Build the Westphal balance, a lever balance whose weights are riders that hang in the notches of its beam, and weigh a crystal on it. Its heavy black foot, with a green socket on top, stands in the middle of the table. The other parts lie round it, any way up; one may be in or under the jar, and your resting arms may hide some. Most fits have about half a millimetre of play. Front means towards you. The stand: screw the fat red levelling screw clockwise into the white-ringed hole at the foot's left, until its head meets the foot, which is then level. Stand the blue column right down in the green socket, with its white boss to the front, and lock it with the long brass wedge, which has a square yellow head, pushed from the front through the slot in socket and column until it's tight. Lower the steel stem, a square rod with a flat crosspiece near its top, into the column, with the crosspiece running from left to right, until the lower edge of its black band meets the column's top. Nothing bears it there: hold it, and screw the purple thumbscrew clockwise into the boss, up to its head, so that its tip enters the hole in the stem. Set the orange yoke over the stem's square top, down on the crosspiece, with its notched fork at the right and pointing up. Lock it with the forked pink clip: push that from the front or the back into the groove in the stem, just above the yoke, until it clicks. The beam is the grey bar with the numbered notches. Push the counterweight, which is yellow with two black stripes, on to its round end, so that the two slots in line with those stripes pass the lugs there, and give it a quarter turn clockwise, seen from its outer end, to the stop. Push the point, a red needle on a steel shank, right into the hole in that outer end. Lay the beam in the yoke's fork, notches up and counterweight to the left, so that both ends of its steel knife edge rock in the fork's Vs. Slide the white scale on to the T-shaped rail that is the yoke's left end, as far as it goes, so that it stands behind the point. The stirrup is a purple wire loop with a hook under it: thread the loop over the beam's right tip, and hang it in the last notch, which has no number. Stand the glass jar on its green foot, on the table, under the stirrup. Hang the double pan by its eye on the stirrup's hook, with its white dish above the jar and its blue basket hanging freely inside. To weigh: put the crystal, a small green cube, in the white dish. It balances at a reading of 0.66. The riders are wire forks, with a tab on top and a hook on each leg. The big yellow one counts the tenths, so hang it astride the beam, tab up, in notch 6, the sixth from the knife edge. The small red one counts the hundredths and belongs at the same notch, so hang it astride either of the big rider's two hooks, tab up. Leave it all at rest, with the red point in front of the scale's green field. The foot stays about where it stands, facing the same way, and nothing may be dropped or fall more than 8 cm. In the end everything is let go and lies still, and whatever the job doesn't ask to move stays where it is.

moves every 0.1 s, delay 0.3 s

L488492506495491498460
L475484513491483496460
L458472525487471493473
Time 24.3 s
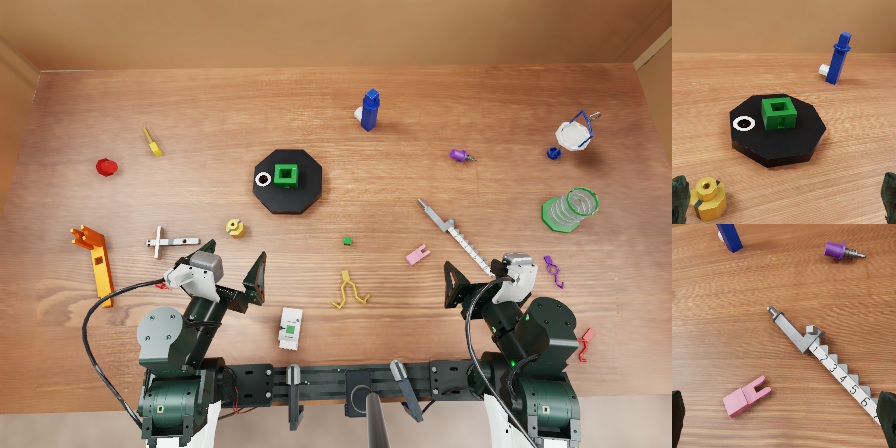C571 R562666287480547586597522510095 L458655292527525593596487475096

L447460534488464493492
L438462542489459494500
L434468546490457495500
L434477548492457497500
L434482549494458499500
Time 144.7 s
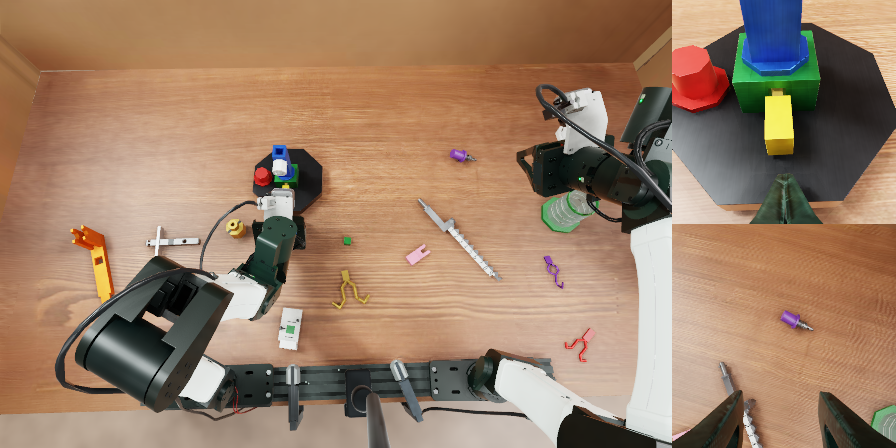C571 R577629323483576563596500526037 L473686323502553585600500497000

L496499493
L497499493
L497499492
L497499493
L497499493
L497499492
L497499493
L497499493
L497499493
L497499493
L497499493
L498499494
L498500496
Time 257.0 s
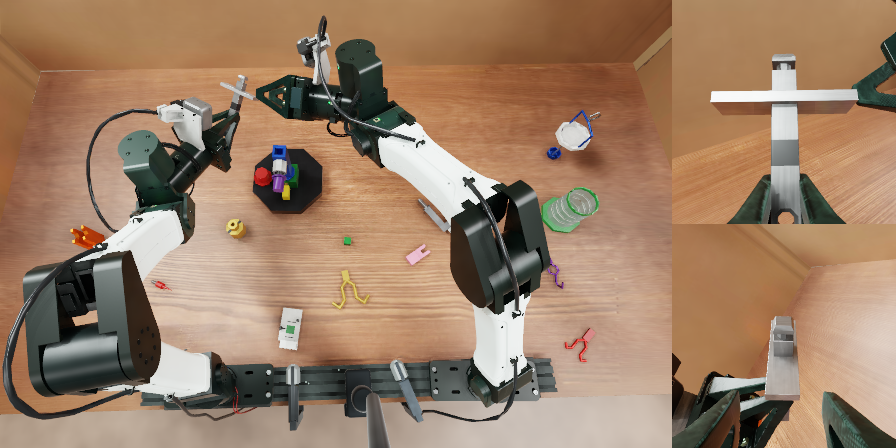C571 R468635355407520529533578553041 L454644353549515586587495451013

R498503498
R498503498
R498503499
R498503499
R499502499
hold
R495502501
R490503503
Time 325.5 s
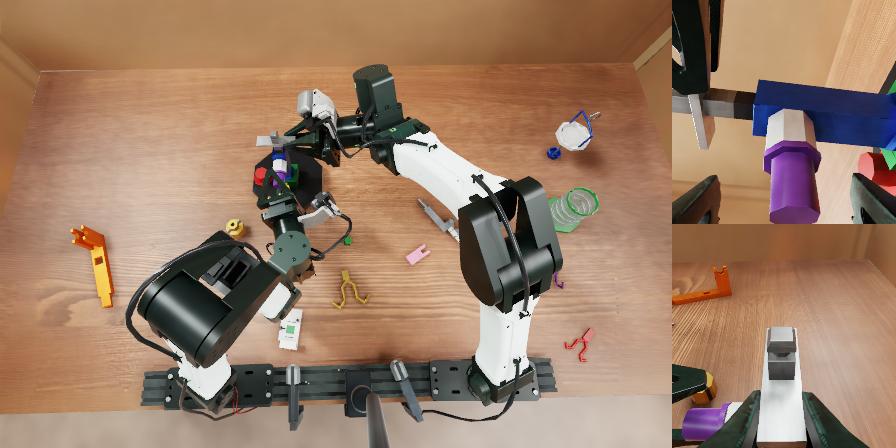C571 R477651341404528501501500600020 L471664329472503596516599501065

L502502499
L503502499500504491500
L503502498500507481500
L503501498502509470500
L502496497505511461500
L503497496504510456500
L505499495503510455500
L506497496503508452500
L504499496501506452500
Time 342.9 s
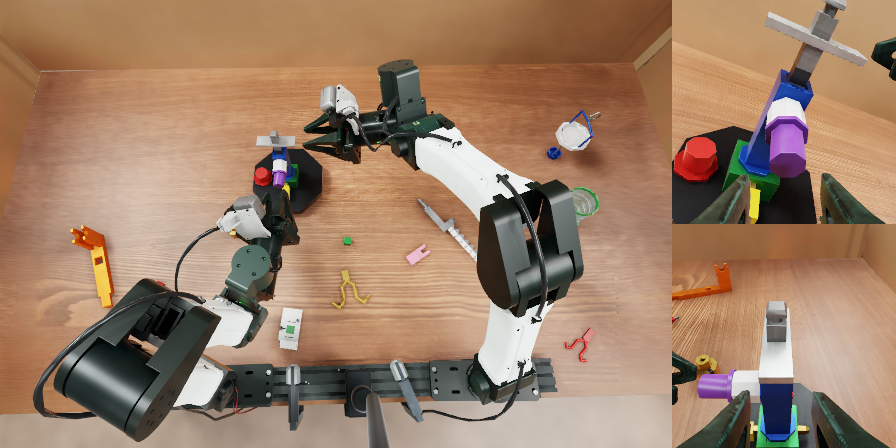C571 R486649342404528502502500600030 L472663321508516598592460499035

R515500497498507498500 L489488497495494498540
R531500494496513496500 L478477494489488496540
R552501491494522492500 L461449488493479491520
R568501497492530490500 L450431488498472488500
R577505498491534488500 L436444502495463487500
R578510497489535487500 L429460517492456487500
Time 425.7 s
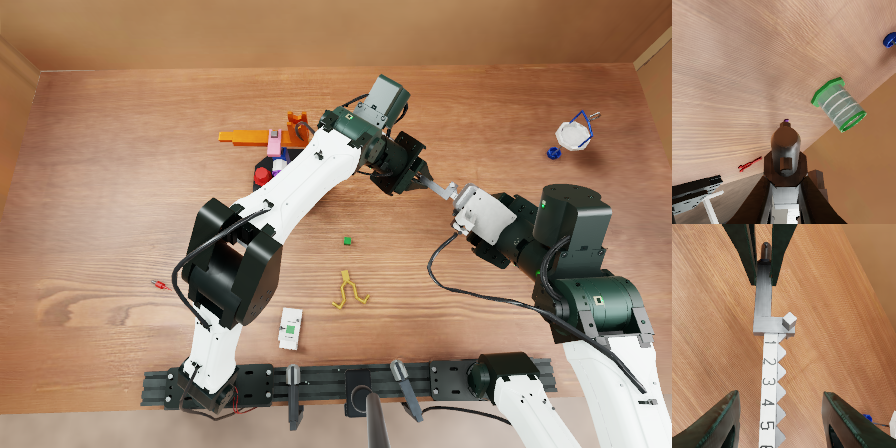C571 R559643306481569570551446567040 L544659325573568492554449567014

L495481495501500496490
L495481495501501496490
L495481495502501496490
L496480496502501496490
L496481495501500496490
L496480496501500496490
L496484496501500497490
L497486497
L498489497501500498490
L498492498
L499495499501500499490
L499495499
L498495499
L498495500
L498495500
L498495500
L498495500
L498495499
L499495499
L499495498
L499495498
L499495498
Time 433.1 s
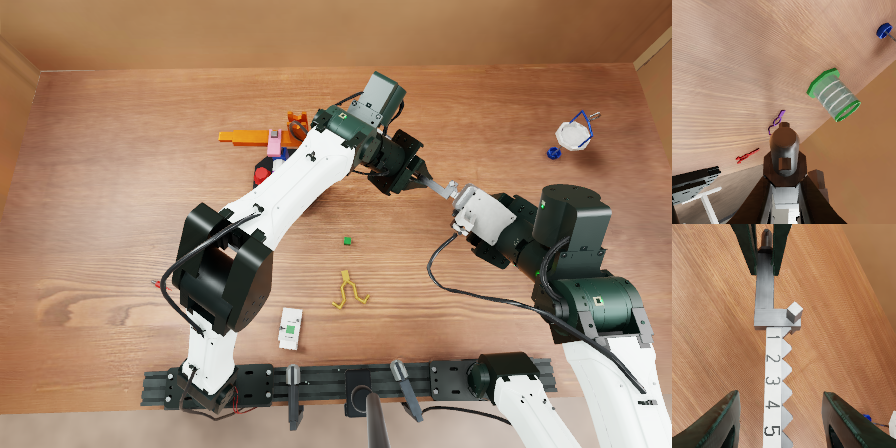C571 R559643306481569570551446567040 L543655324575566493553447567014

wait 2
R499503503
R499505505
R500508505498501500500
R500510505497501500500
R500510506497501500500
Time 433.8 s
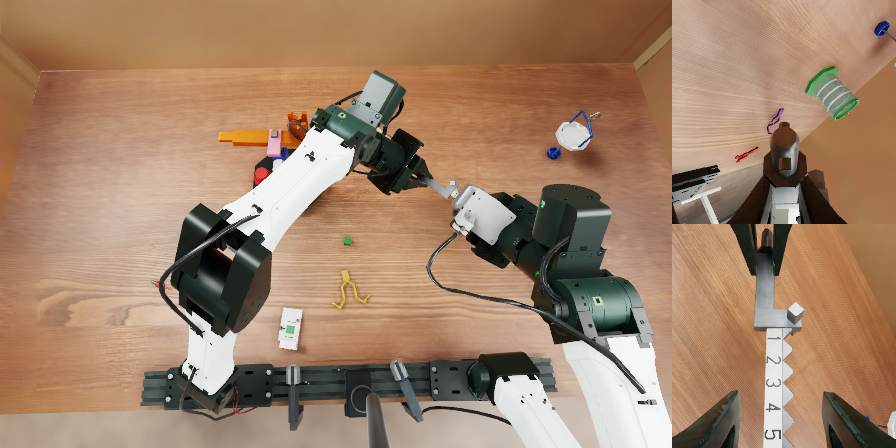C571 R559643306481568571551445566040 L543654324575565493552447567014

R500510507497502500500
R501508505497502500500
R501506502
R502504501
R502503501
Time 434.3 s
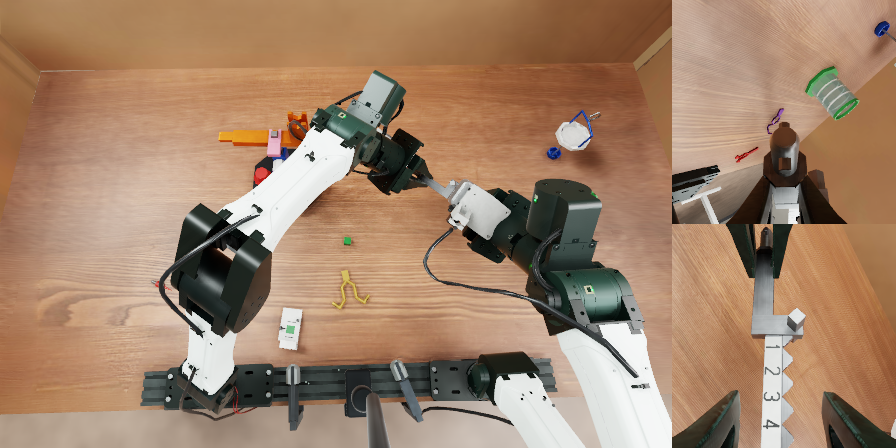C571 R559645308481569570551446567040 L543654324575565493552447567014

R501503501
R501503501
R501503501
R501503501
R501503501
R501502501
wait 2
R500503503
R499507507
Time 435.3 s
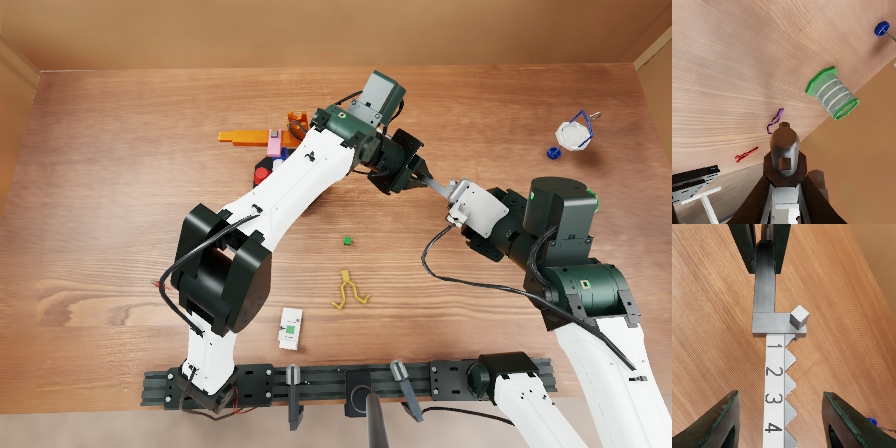C571 R559647309482570569552447567040 L543654324575565493552447567014

R498510508
R498511507
R498509505
R499507505
R499508505
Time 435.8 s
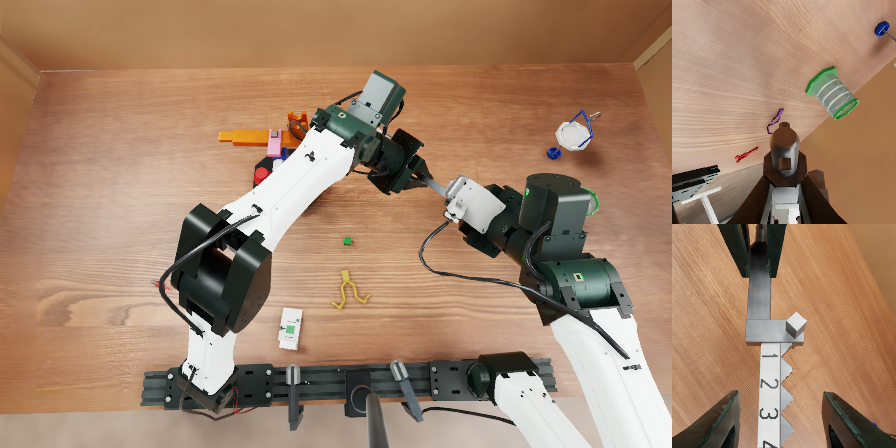C571 R558648311482570569552447567040 L543654324575565493552447567014

R499508505
R499507504
R499504502
R500502500
hold
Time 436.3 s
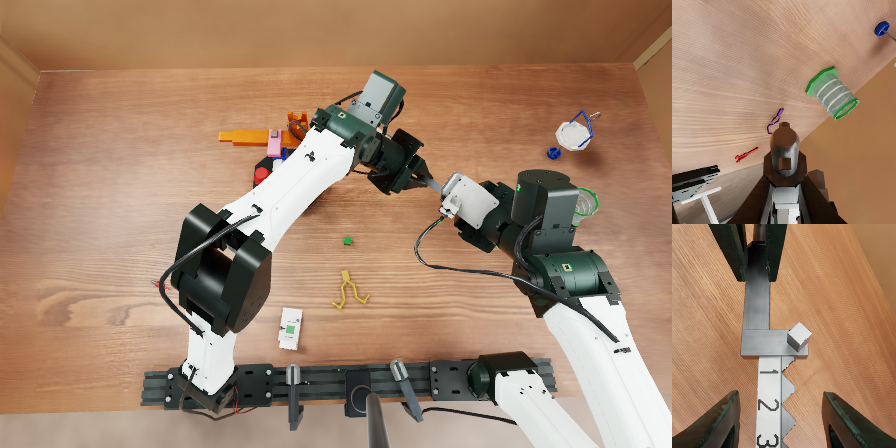C571 R558651314482570569552447567040 L543654324575565493552447567014

hold
R500501500500500500467
R500501500500500500467
R500501500500500500485
R500500500500500500491
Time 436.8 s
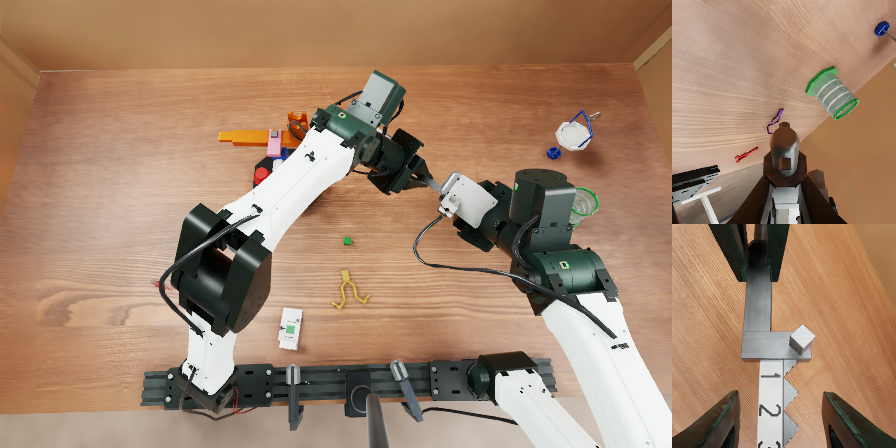C571 R558652314482570569552447567032 L543654324575565493552447567014

R500500500501500500491
R501500500501500500491
hold
hold
hold
hold
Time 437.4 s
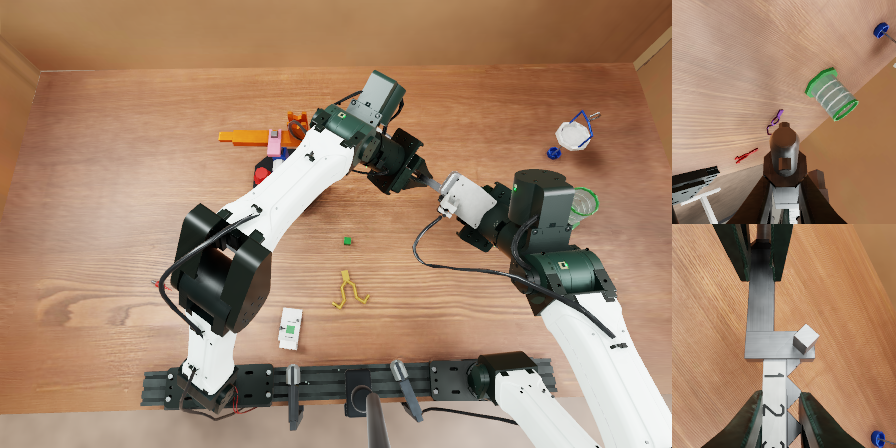C571 R557652314482570569552447567018 L542654324575566493552447567014

L501500499500500500514
L501500499500500500511
L501500499500500500508
R500496501
R500496501
R500496501
R500496501
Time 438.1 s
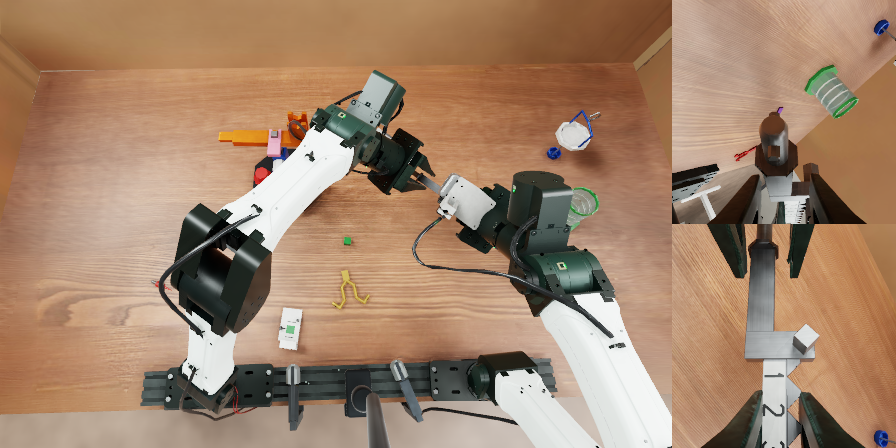C571 R557653314482571569552448568018 L543654324576565492552447567024

R500496501 L499501501
R500496501 L491495502
R500496501 L484488502
R500497501 L478482503
R500497501 L476477506503501499500
R500497501 L485481506504502498500
R500497501 L494487504504502497500
R500497501 L500493501503503498500
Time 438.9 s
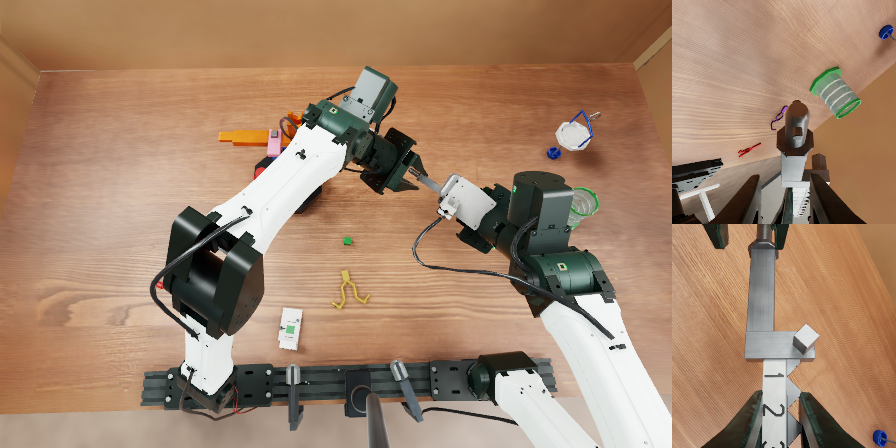C571 R557653314482570569552447567018 L538652323574567492552450569024

R500497501 L500497500502502498500
R499498501 L501497500502502498500
R499498501 L500497500
R500498501 L500498500
R500498501 L500498500
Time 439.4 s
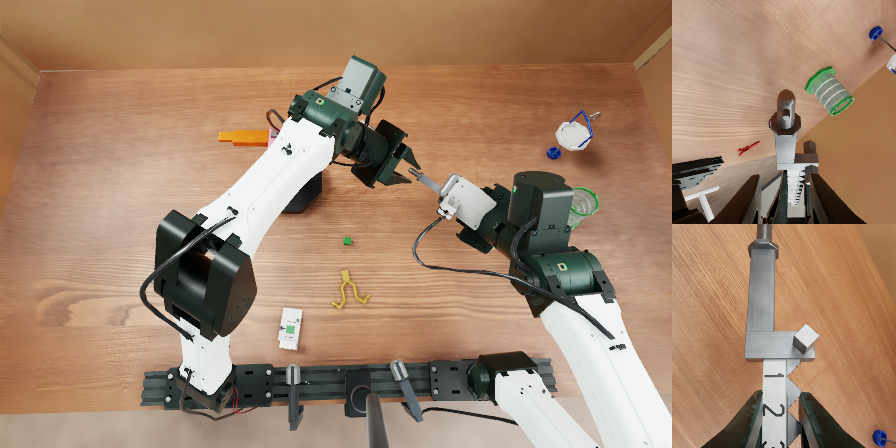C571 R557652314482570569552447567018 L535648324575566493552448568024

R500498501
R500498501
R500498501
R499498501
R499498501
R500498501
R500498501 L499502500
R500498501 L499502500
R500498501 L499502500
R500498501 L500502500
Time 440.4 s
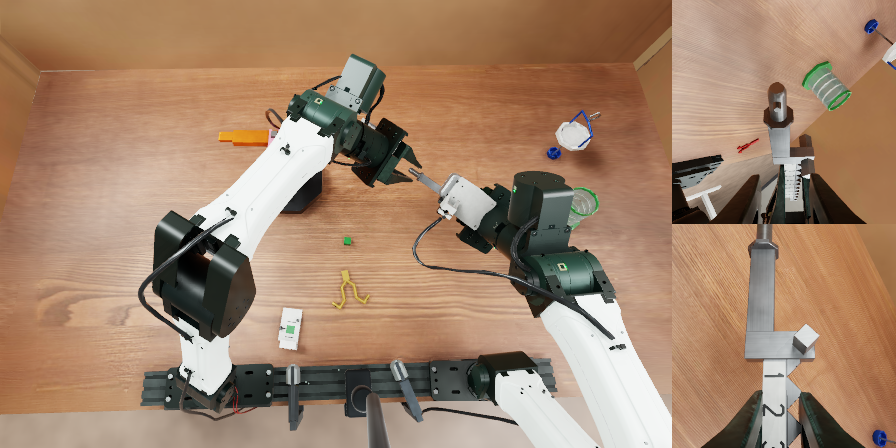C571 R557652314482570569552447567018 L535647324576565493552446566024

R500498501 L500502500
R500498501 L500502500
R500498501 L500502500
R500498501 L500502500
R500498501 L500502500
R499498501 L500502500
R499498501 L500502500
R500498501 L493492495499500501533
R500498501 L486482490499500501533
R500498501 L480471486501500501518
R500498501 L479462485503500499500
R500498501 L479462483504500499500
R499498501 L479467482
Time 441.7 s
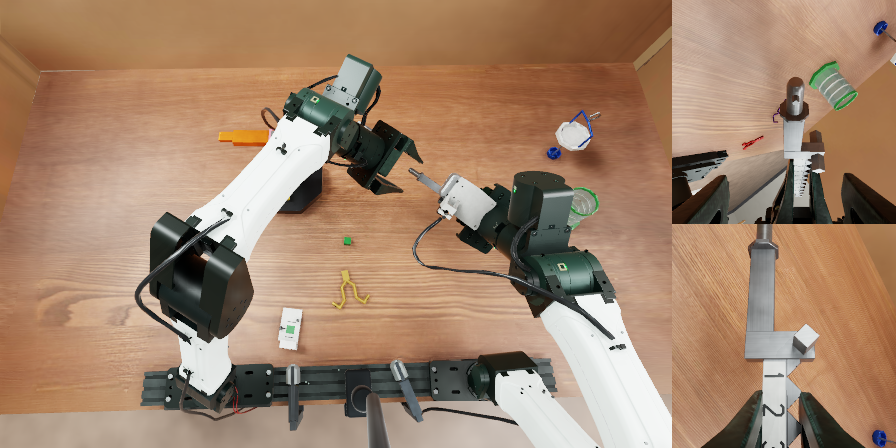C571 R557652314482570569552447567018 L532646322574566491553449568056

R499498501 L477473480
R500498501 L476477478500500502500
R500498501 L474480478501499503500
R500498501 L472482479502499504500
R500498501 L467488482502498506500
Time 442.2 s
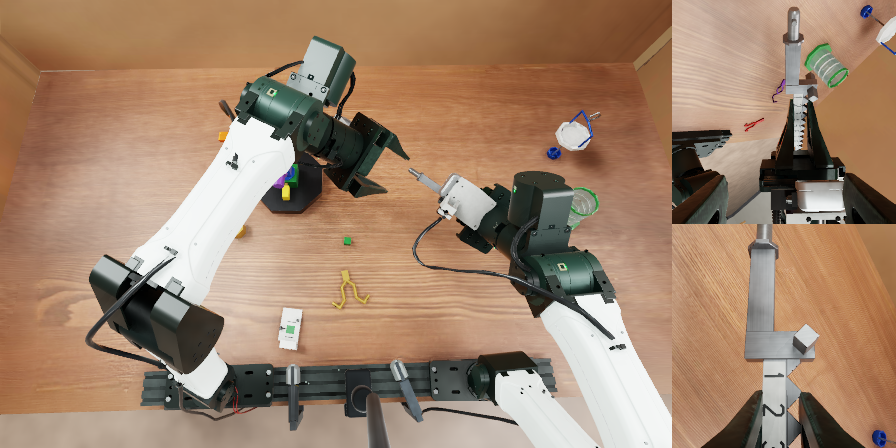C571 R557652314482570569552447567018 L523631315575566494552447567057

R500498501 L464494485503497508500
R499498501 L461502489504496511500
R499498501 L459507490504496513500
R500498501 L458513494504496514500
R500498501 L457517496504496515500
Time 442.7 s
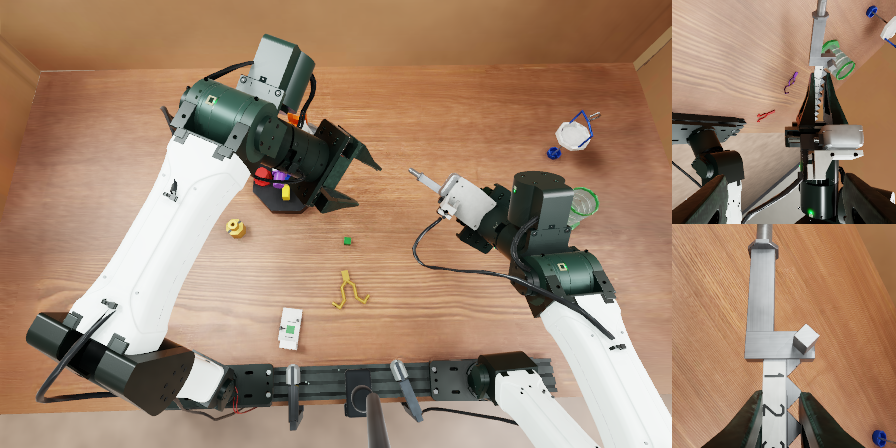C571 R557652314482570569552447567018 L510622306572569497552448568057

R500498501 L457521498503496517500
R500498501 L457523498503496518500
R500498501 L457523497503496518500
R499498501 L456523494502496519500
R499498501 L455522492501497519500
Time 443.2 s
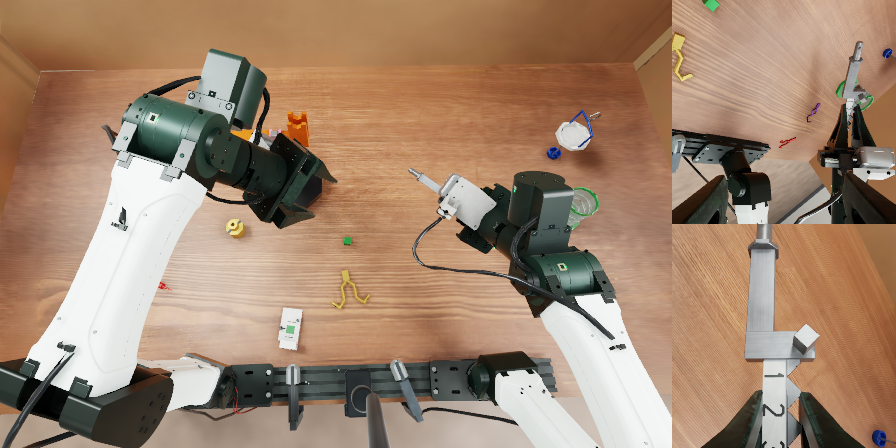C571 R557652314482570569552447567018 L494625303561579505555454570057

R500498501 L455521491500497519500
R500498501 L455521489499498519500
R500498501 L456520487499498519500
R500498501 L456520485498499519500
R500498501 L456519484497499520500
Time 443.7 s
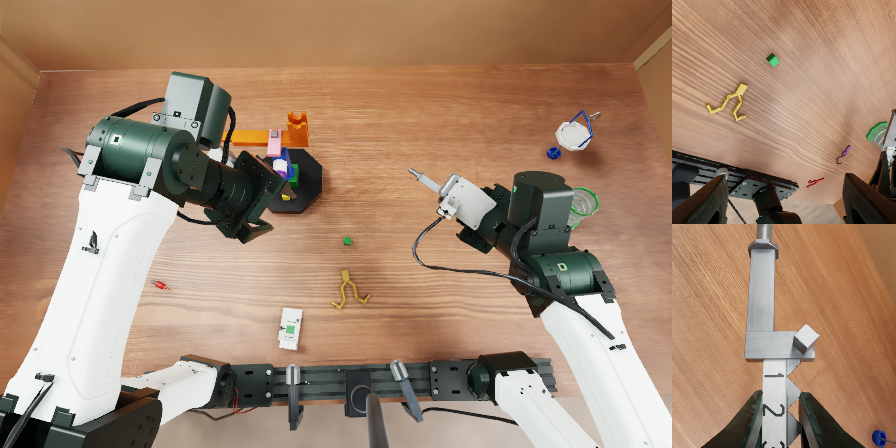C571 R557652314482570569552447567018 L478631300544589510559463572057

R500498501 L456520484496500520500
R500498501 L456521484495500520500
R500498501 L456524489494500520500
R499498501 L457527494494501519500
R499498501 L462531503494501517500
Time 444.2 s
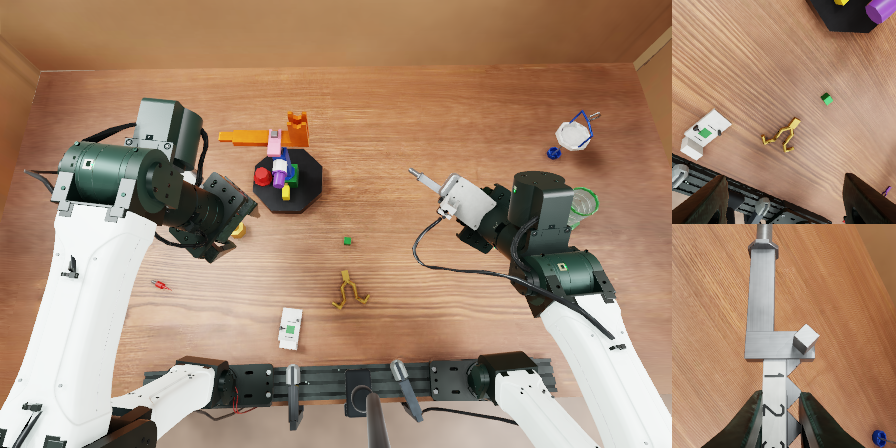C571 R557652314482570569552447567018 L463637294526596509562476575057

L468534511494502515500
L476536520494502512500
L481539523493501510500
L486539524493501508500
L489538523494501506500
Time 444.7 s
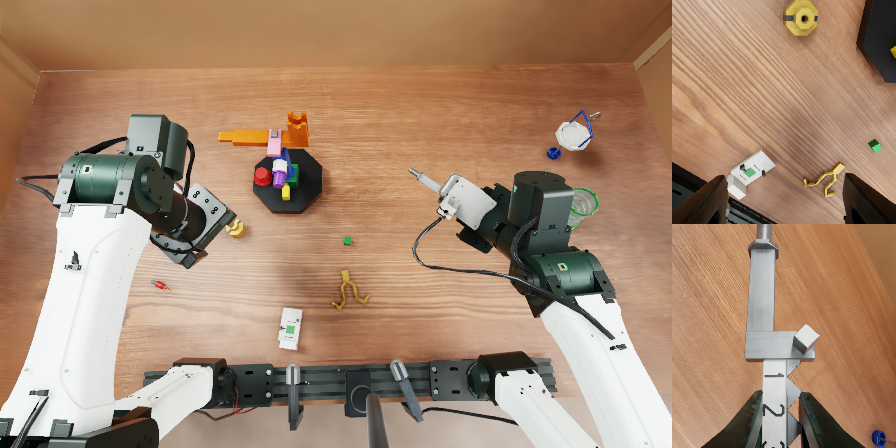C571 R557652314482570569552447567018 L451646294509599506564489576057

L490540522494500505500
L491541520494500505500
L492531511494500505500
L492529507494500505500
L493528508495500504500
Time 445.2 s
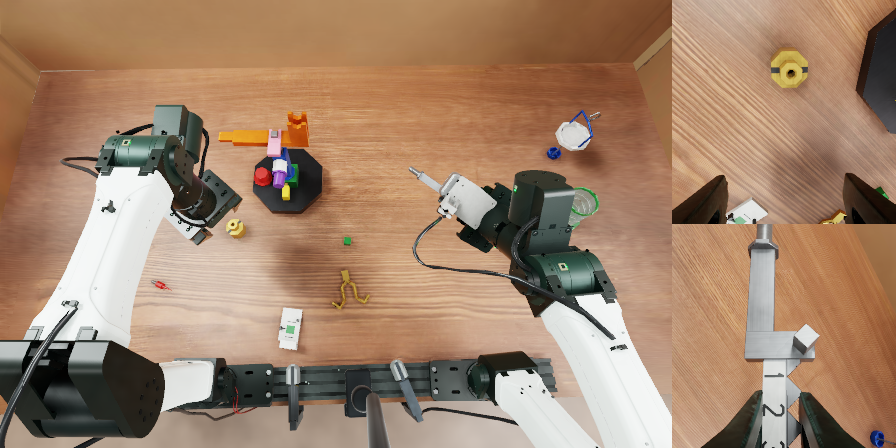C571 R557652314482570569552447567018 L448659306505600504565494575057

L493531509495500504500
L493527503494500504500
L493524499495500504500
L493523498495500504500
L494523497495500504500
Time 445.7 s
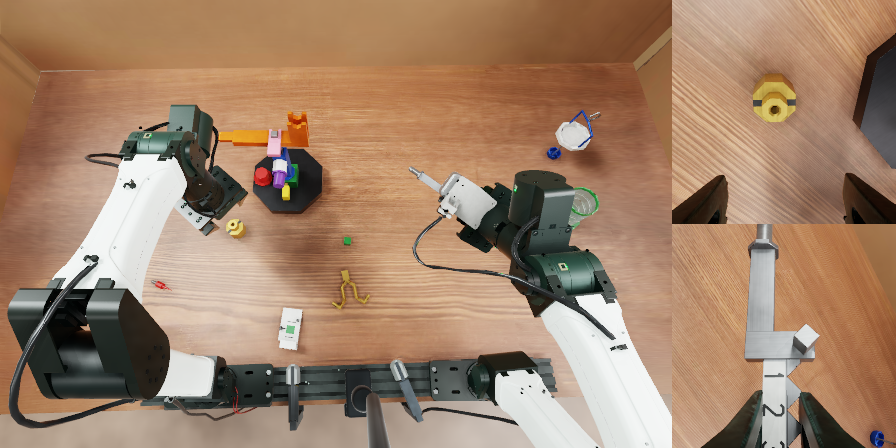C571 R557652314482570569552447567018 L447668312504600502565495575057

L494523497495500504500
L494521497495500504500
L494521497495500504500
L494521496495500504500
L494520496495500504500
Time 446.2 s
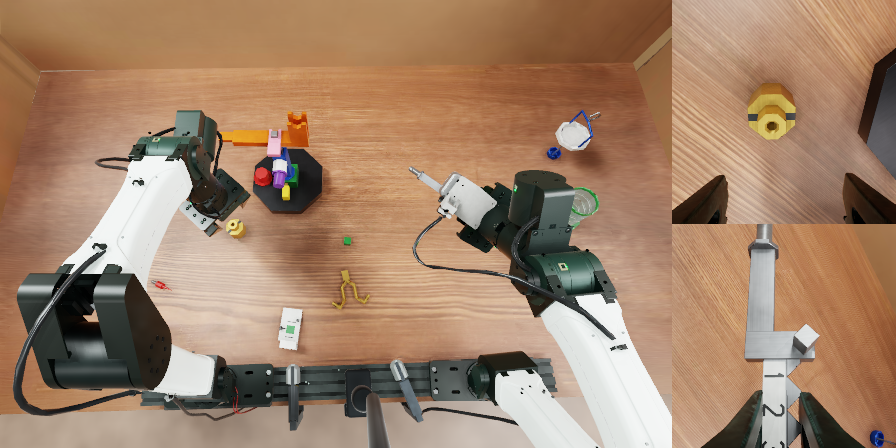C571 R558652314482570569552447567018 L447673313504600502565496575057

L494517495495500504500
L494515496495500504500
L494513496495500504500
L494513496496500503500
L494512496496500503500
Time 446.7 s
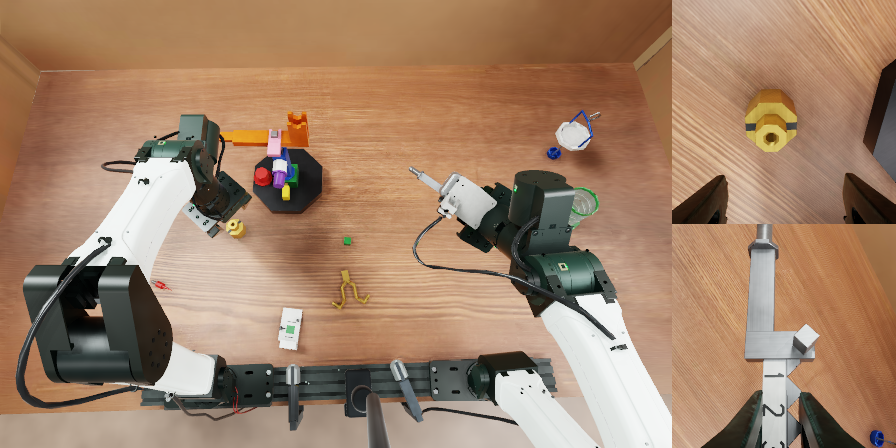C571 R558652314482570569552447567018 L447676313504600502565496576057

L494511496496500503500
L495511496496500503500
L495511496496500503500
L495511496496500503500
L495511496496500503500
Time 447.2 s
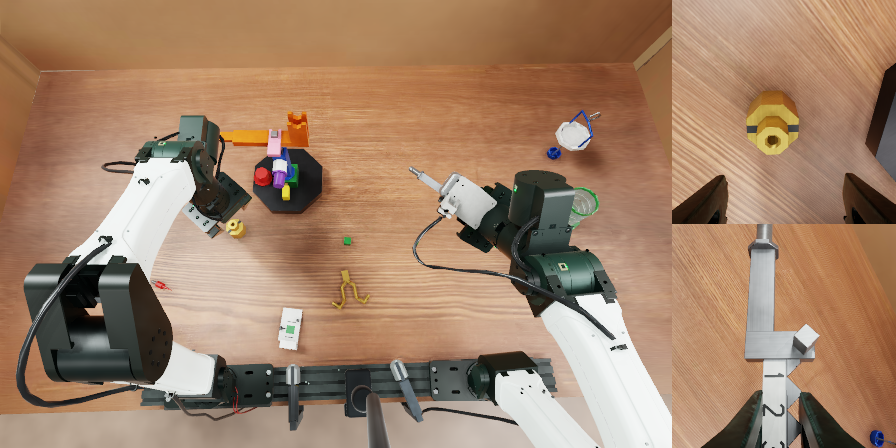C571 R558652314482570569552447567018 L447676313504600502565496576057

L495511496496500503500
L495509496496500503500
L496506498497500503500
L498502499
hold
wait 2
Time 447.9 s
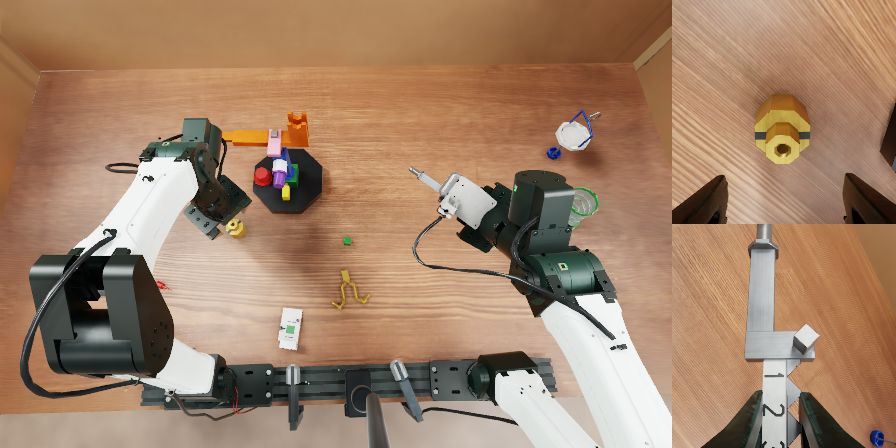C571 R558652314482570569552447567018 L446679312502600499566500576057

hold
L500511500500501500500
L499521501
L500519499
L500519497
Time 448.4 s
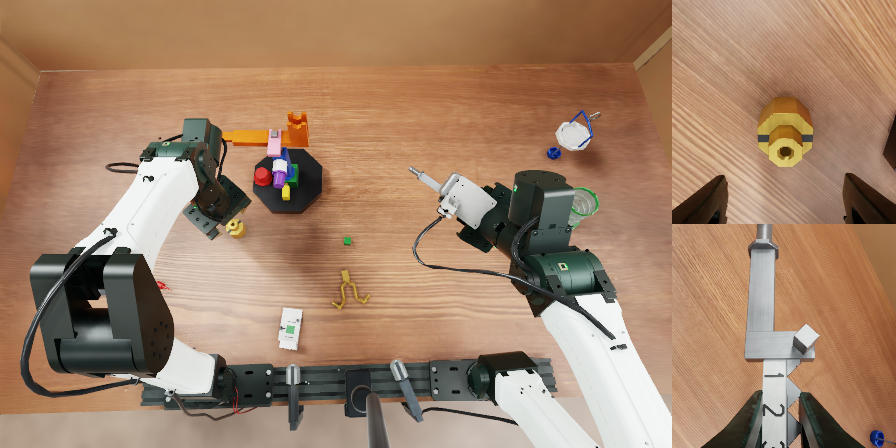C571 R558652314482570569552447567018 L445679312501600499566501576057

L500517500500501500500
L500514500
L499514497
L500512499
L500512499
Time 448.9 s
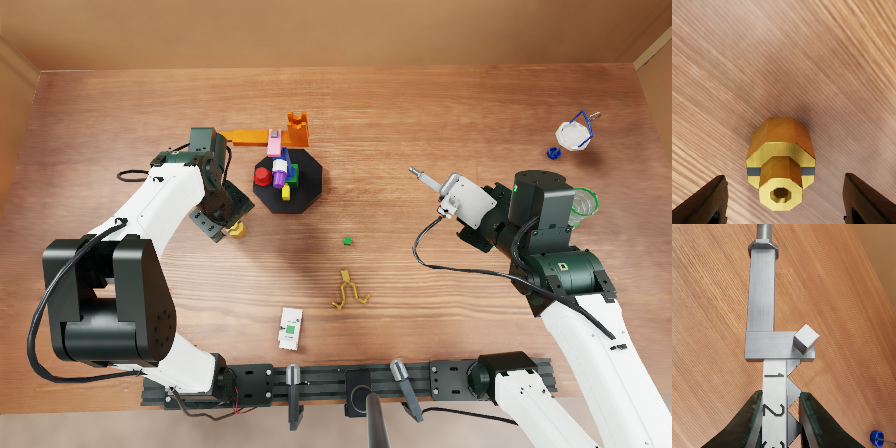C571 R558652314482570569552447567018 L445687312501600499566500575057

L499508499
L499507499
L500508500
L500510499
L499510498
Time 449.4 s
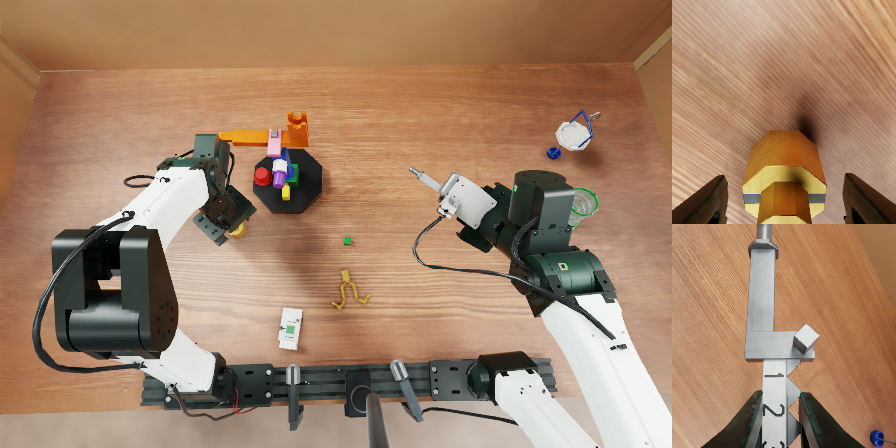C571 R558652314482570569552447567018 L445691312501600498566501575057

L500507499
L500504499
L499502500
hold
hold
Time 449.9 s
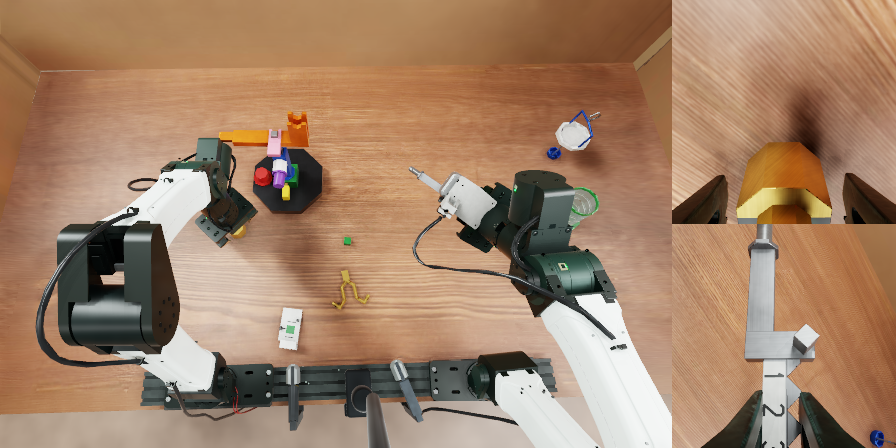C571 R558652314482570569552447567018 L445694312501600498566501575057

L500501500501501500466
L500501500501501500466
L500501499500500500483
L500501499500500500489
L500501499500500500489
L500501499500500500489
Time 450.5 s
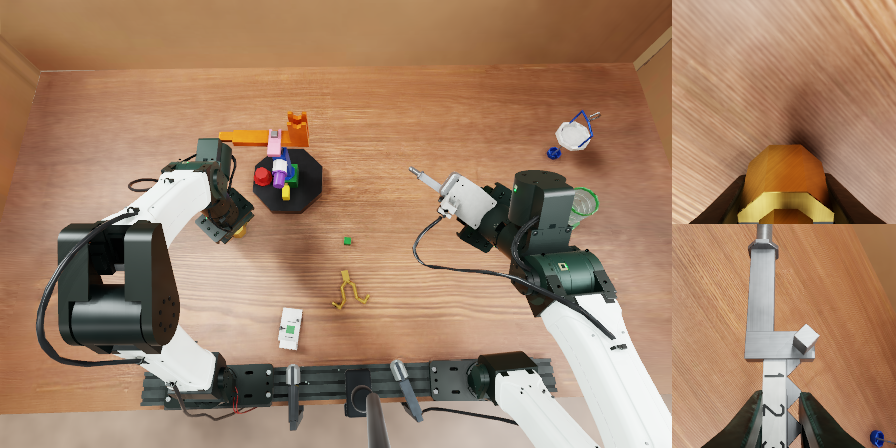C571 R558652314482570569552447567018 L445694312501600499566501575036

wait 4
R487494504503490503490 L500487499
R473487509506481506490 L500473499501501500490
R453478515511466510490 L509453501511509495490
R439471516515456512490 L517434511524517489490
R431469514516449514490 L527419515535526483490
R428468511517446515490 L534421509538532479490
R427467508517445516490 L538426504538536477490
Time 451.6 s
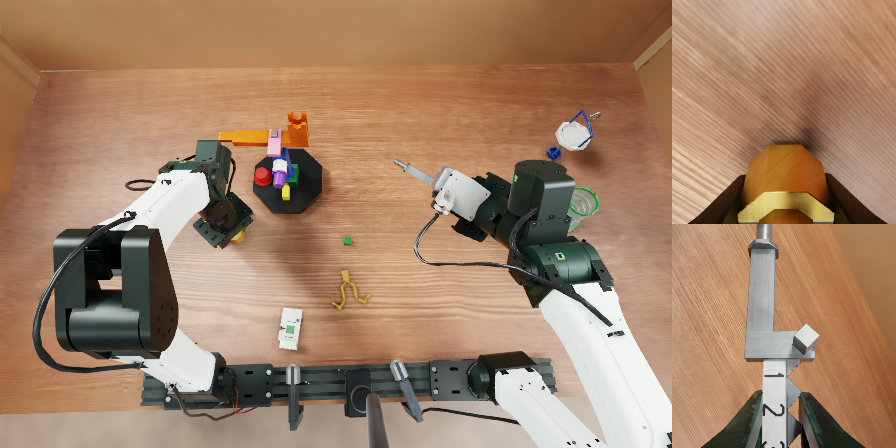C571 R550648319466563570543444571018 L446689309501600497569501572036

R427466505518444516490 L541427501538539477490
R434468500517449515490 L544424501539540476490
R442470496516454514490 L546421500541542475490
R463478490511468511490 L547418498542542475490
R479486487507480507490 L548416496543543474490
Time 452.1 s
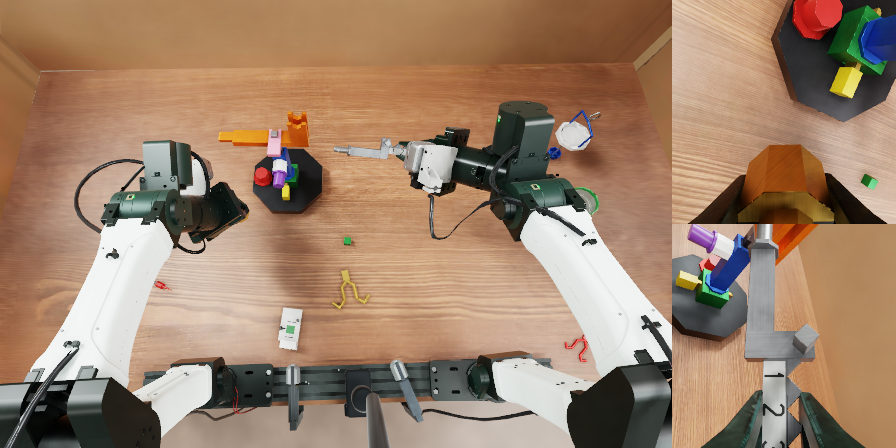C571 R525637331420540545509434575018 L455662312529589536584458535036

R490494485503488505490 L549411494544543474490
R493497488501492503490 L548405492546544473490
R494499490500494502490 L549417497540535478490
R495500492500495502490 L550435501531527482490
R495501492499495502490 L538458496516518487490
